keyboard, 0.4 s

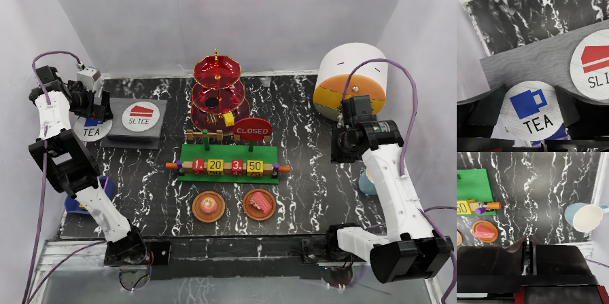R 293 738 412, 4 89 45, 100 0 -9, 5. L -465 785 633, 25 74 62, 94 -2 -35, 92. Camera 940, -2 86 51, 100 2 0

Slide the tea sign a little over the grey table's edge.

R> x1 L> d4 r14 w9 i2 e1 j1 x1
